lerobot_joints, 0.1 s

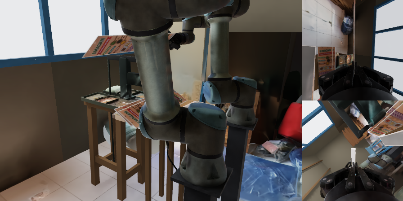R joints 46 -81 91 -14 -43 -226, 431 -236 372, 2 100 -5, -65 -3 -76, 3. L joints 16 -120 114 -104 -44 27, 408 47 399, 76 -2 -65, 64 -2 76, 3. Camera -206 924 421, 52 -81 -29, -84 -54 0
{"right_j1.pos": 45.9, "right_j2.pos": -80.7, "right_j3.pos": 90.6, "right_j4.pos": -14.1, "right_j5.pos": -42.7, "right_j6.pos": -226.2, "right_grip.pos": 3, "left_j1.pos": 16.0, "left_j2.pos": -119.7, "left_j3.pos": 113.9, "left_j4.pos": -104.5, "left_j5.pos": -43.8, "left_j6.pos": 27.3, "left_grip.pos": 3}

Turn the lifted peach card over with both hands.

{"right_j1.pos": 45.9, "right_j2.pos": -80.7, "right_j3.pos": 90.6, "right_j4.pos": -14.1, "right_j5.pos": -42.6, "right_j6.pos": -226.4, "right_grip.pos": 0, "left_j1.pos": 16.0, "left_j2.pos": -119.7, "left_j3.pos": 113.9, "left_j4.pos": -104.5, "left_j5.pos": -43.7, "left_j6.pos": 27.3, "left_grip.pos": 0}
